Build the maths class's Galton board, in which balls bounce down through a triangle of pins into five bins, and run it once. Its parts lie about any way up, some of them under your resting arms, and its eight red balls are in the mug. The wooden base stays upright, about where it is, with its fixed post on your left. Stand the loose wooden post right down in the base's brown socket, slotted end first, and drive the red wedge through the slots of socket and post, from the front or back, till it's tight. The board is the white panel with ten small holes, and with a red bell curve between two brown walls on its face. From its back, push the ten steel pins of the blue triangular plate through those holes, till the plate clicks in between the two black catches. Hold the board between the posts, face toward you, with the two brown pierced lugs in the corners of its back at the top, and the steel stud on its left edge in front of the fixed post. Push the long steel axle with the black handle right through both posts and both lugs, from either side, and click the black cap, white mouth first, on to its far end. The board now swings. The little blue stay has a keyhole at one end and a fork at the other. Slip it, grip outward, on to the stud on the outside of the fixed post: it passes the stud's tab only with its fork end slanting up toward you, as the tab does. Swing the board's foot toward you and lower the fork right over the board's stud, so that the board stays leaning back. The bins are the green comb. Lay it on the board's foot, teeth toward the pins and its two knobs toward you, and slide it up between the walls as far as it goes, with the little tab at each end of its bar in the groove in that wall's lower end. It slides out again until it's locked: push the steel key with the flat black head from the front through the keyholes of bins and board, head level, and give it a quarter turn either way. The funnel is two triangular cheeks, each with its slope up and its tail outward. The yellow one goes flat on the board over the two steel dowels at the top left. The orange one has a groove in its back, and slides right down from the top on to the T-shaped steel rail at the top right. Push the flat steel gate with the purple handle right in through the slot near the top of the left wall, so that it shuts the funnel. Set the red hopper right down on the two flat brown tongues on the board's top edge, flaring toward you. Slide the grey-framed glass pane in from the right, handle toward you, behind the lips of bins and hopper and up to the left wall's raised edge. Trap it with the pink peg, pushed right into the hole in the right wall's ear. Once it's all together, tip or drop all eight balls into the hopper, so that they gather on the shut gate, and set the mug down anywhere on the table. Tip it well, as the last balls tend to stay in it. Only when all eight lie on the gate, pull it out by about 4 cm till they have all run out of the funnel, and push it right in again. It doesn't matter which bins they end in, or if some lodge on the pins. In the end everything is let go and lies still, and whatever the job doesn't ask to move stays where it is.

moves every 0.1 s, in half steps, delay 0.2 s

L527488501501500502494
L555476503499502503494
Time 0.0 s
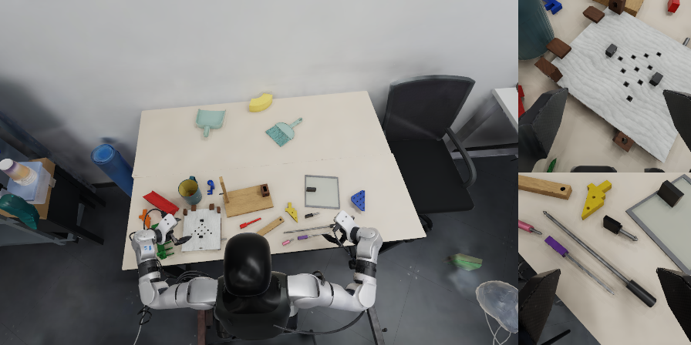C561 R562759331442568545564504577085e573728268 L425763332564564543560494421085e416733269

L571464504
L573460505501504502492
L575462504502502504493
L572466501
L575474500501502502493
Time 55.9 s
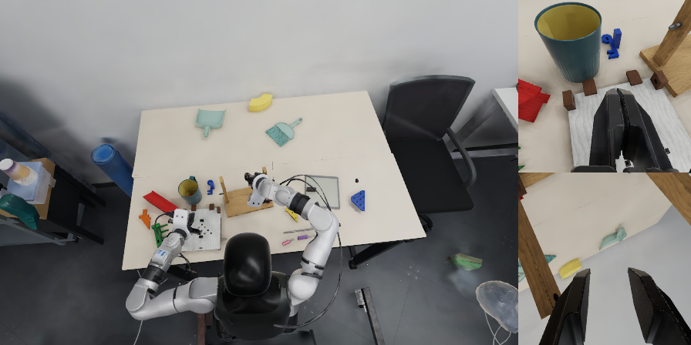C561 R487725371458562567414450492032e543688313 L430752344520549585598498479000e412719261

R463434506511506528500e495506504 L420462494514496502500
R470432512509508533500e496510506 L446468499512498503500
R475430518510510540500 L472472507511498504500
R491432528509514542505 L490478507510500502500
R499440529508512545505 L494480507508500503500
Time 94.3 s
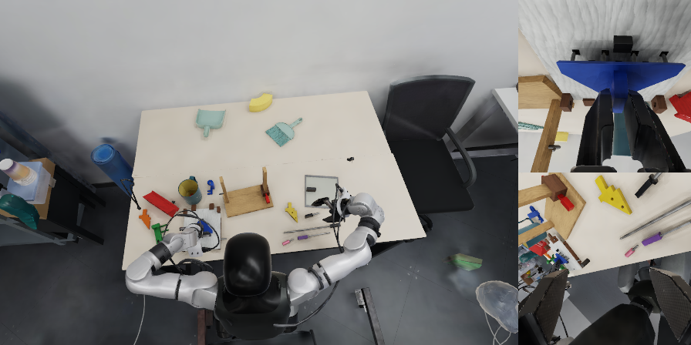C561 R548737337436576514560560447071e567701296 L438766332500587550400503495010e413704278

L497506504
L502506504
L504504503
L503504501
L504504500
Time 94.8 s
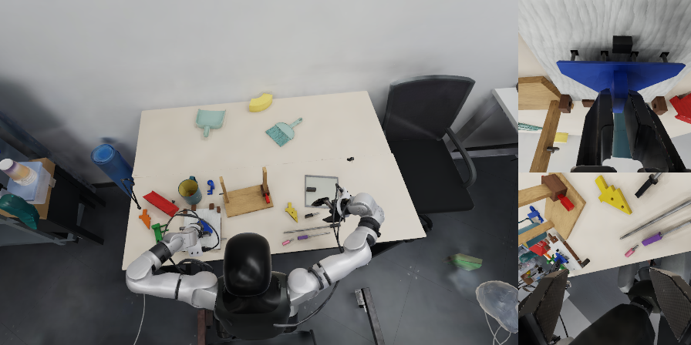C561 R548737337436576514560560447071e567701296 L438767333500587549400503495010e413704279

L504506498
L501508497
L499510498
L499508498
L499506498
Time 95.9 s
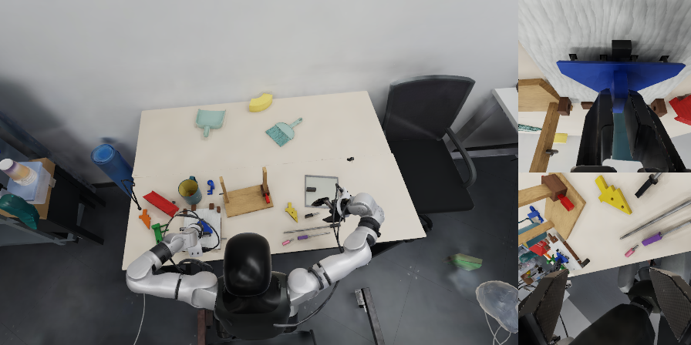C561 R548737337436576514560560447071e567701296 L438768332500587550400503495010e413705279

hold
L501506497
L501510497
L501512497497500499491
L501512497
L501512497
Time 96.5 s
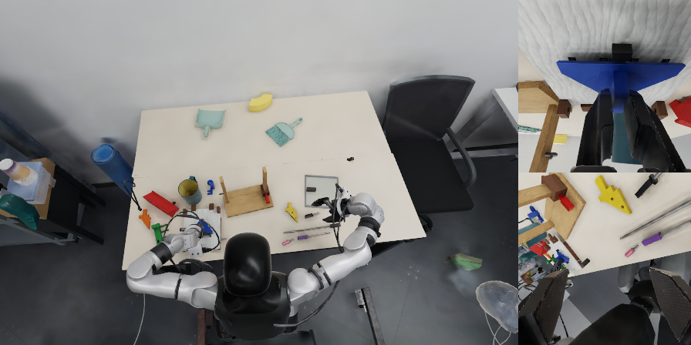C561 R548737337436576514560560447071e567701296 L438769332500587550400502495010e413705279

L502514495
L502510495
L501506497
L500506496
L500506496
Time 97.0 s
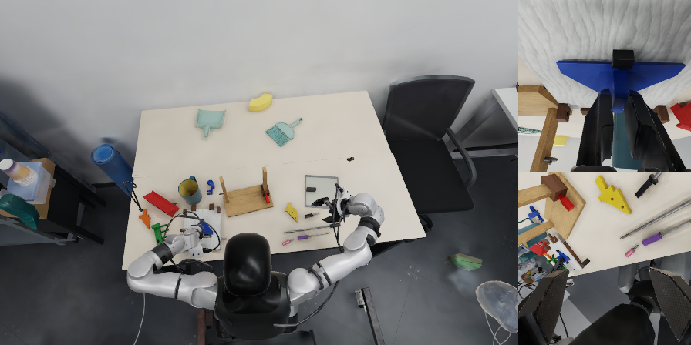C561 R548737337436576514560560447071e567701296 L438770332500587550400503495010e413706280

L500506496
L500506496
L502506495
L502506495
L502506495
L502506495
L502506495
L502506495
L502504495
L502506495
L502506495
L500506496
L502506495
L502506495
L502506495
L502506495
L502506495
L502506495
L502504495
L502506495
L502506495
L502506495
L502506495
L502506495
L502506495
L502506495
R500500500500500500480 L502506495
R500500500500500500480 L502506495
R500500500500500500488 L502506495
L502506495
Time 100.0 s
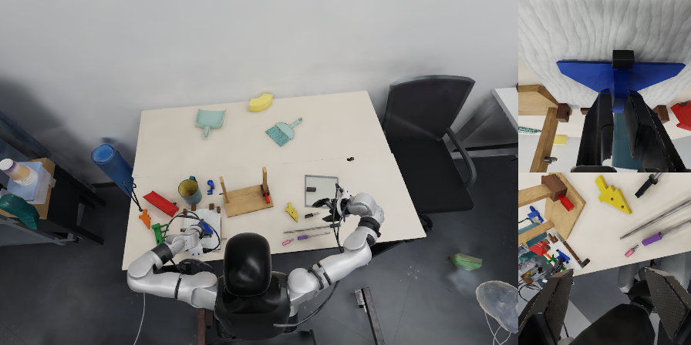C561 R548737337436576514560560447053e567701296 L438770332500587550400503495010e413706280

L502506495
L502506495
L502506495
L502506495
L502506495
L502506495
L502506495
L502506495
L502506495
L502506495
L502506495
R498500501501500502500e500502500 L502504495
R493494503503500507500e501502502 L502506495
R483484510505500515500e501504502 L502506495
R472474516509502523500e499506503 L502506495
R463464520510502531500e501506502 L502506495
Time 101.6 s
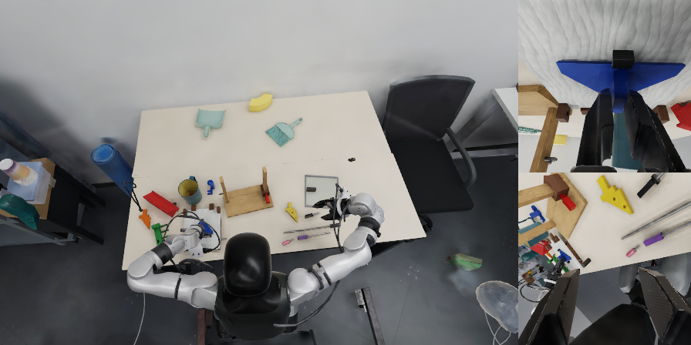C561 R547736338434573516557563448051e567701296 L438770332500587550400503495010e413706280

R457450521514502540500e501506502 L502506495
R454438524516502548500e501508502 L502506495
R452422525519502555500e501510502 L502506495
R455408526521504563500e501510502 L502506495
R463392524523506571500e501510502 L502506495
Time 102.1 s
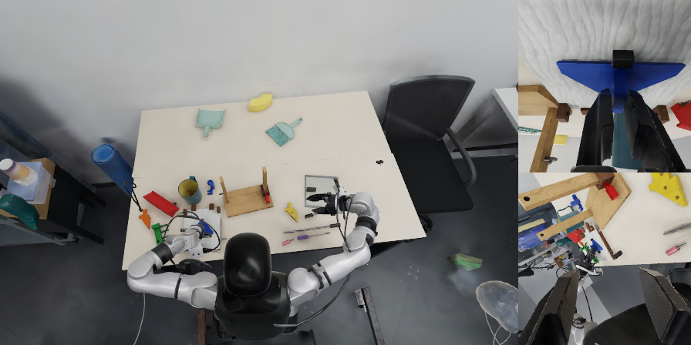C561 R538726342416549523535582454051e567703297 L438770332500587550400503495010e413706280

R473380522522506578500e501512502 L502506495
R489370519520506584500e501514502 L502506495
R507362514521506590500e501516502 L502506495
R531358510521506594500e502516499 L502506495
R557360504519508600500e502516499 L502506495
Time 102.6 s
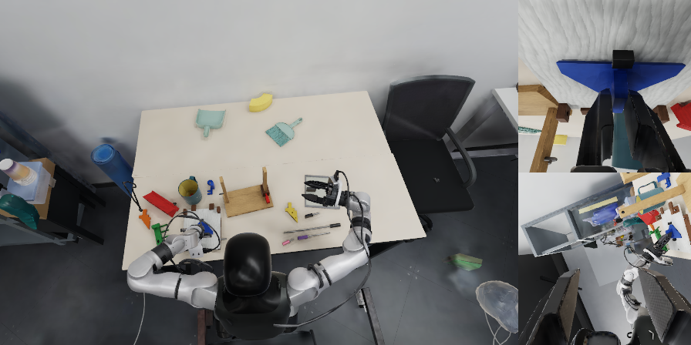C561 R533701348406492532481592467051e568706297 L438770332500587550400503495010e413706280

R583366498517508605500e503516496 L502506495
R608380495515506610500e503516496 L502506495
R632400493514506613500e503518496 L502506495
R652424490510504615500e504520494 L502506495
R669454488508504616500e505518491 L502506495
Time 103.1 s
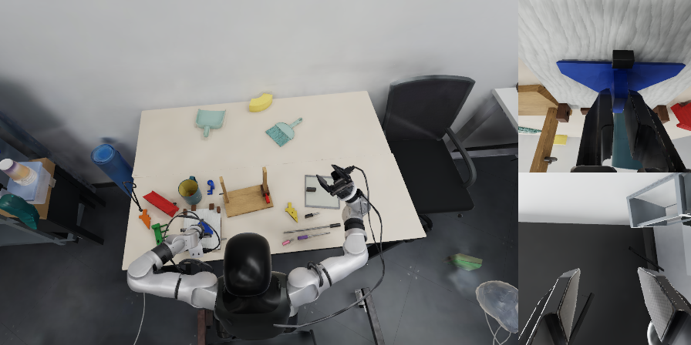C561 R552675349443425534418553479051e568710296 L438770332500587550400503495010e413706280

R676486487508500618500e505518491 L502506495
R676520489506498619500e504518489 L502504495
R670554490501496619500e507518486 L502506495
R656582492501494619500e506518484 L502506495
R635606496502490616500e506518484 L502506495
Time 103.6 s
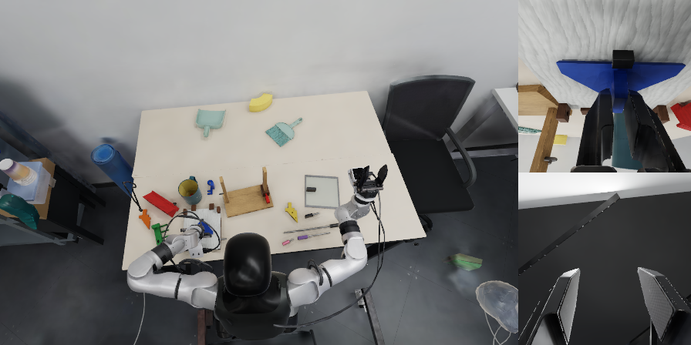C561 R591675348528410534407466484051e569715294 L438770332500587550400503495010e413706280

R611626500503486614500e506516484 L502506495
R584640504504484611500e507516481 L502506495
R552646511505480608500e505514482 L502506495
R523646516504478607500e506514480 L502506495
R493638519506474601500e508514479 L502506495
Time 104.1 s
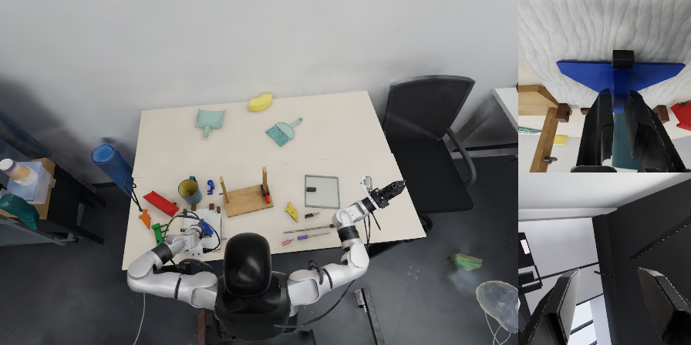C561 R616707347586465538470406482051e570719290 L438770332500587550400503495010e413706280

R466626523508472596500e507512477 L502506495
R443608525511470592500e507510477 L502506495
R425588524511468588500e507510477 L502506495
R412568524513468583500e506510475 L502506495
R402544522514466575500e506508475 L502506495
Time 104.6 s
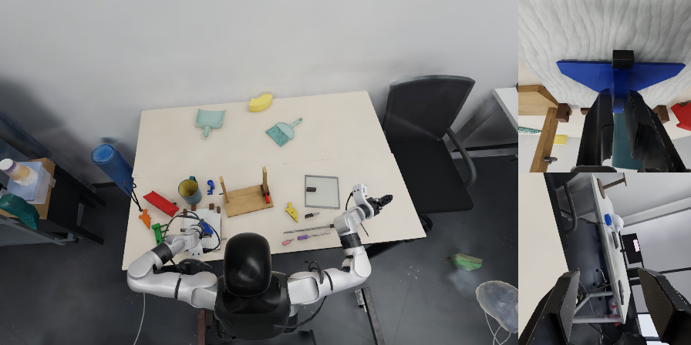C561 R609739350578532554547414483051e572722285 L438770332500587550400503495010e413706280

R395526521516466570500e506506475 L502506495
R392508516518466565500e505506473 L502504495
R394492510518466560500e504506476 L502506495
R397478507519466553500e504504476 L502506495
R403466502518468547500e504502476 L502506495
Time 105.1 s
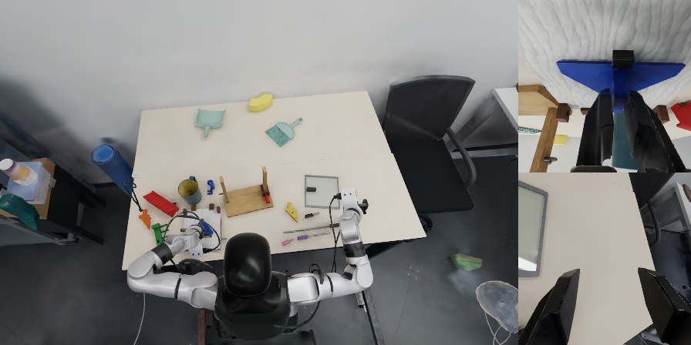C561 R587749353536561571589455494051e572724280 L438770332500587550400503495010e413706280

R408462497518468542500e503502479 L502506495
R417458493515470537500e503502479 L502506495
R426456489515472531500e502500481 L502506495
R434456487515476526500e503500483 L502504495
R445460486513480523500e501500484 L502506495
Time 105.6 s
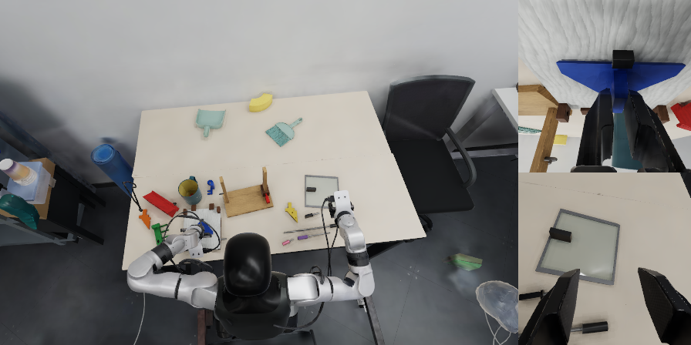C561 R568744352499560580598486511051e573725275 L438770332500587550400503495010e413706280

R454464487511482519500e502498486 L502506495
R464470489509486514500e501498488 L502506495
R473476491508490507500e500498491 L502506495
R484484494506492504500e501500493 L502506495
R494490496e500500496 L502506495
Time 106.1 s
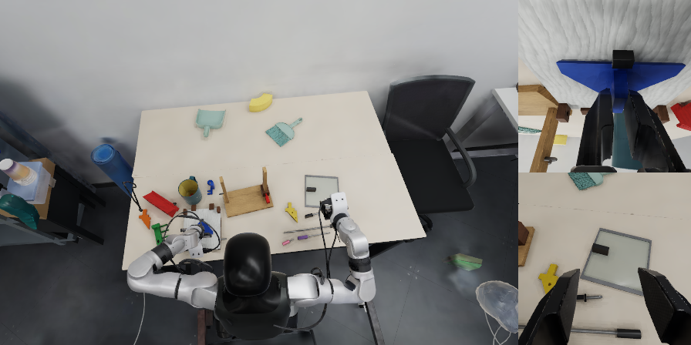C561 R558738350480553583597501523051e573725273 L438770332500587550400503495010e413706280

R499494498 L502506495
R504496498 L502506495
R504496498 L502506495
R504498498 L502506495
L502506495
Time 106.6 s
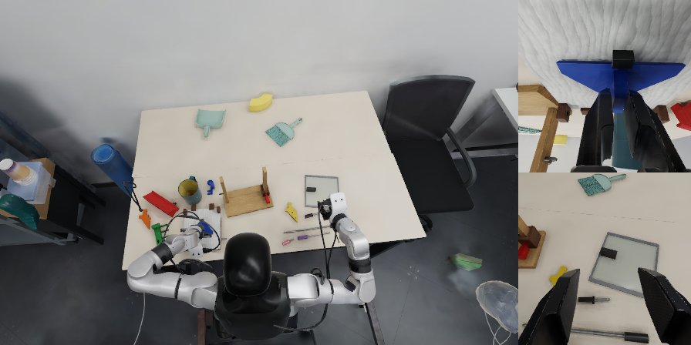C561 R556737349477551583597502525051e573725272 L438770332500587550400503495010e413706280

R504500500 L502504495
L502504495
L502506495
L502506495
L502506495
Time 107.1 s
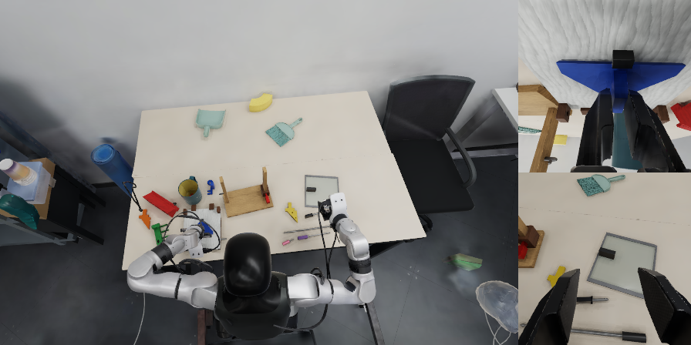C561 R557736349478551583597501525051e573725272 L438770332500587550400503495010e413706280

L502504495
L502506495
L502506495
R500494500 L502504495
R501488502502502499500 L502506495
R498490501 L502506495
R496494500 L502504495
R496496500 L502504495
R496496500 L502506495
R496498500 L500506496
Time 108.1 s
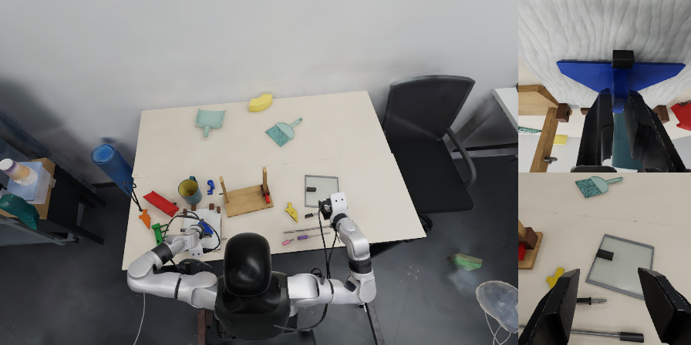C561 R557735349479551584597500524051e573725272 L438770332500587550400503495010e413706280

R496498500 L502506495
L502506495
L502506495
L502506495
L502504495
